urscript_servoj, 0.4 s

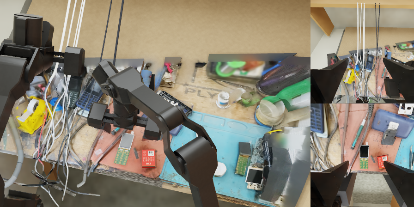R joints 45 115 90 -62 0 47, 279 47 72, 5 4 -100, -4 -100 -4, 86. L joints 0 70 73 -45 0 -1, 349 230 281, 75 1 -66, 1 -100 1, 86. Camera -366 -146 1219, 55 10 -83, 18 -98 0
servoj([0.7879, 2.0019, 1.5778, -1.0828, 0.0085, 0.8236]) # right
rq_move(1) # right
servoj([0.0055, 1.2151, 1.2754, -0.7829, -0.0035, -0.0146]) # left
rq_move(0) # left

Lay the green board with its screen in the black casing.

servoj([0.8464, 2.0723, 1.6110, -1.1122, 0.0040, 0.8912]) # right
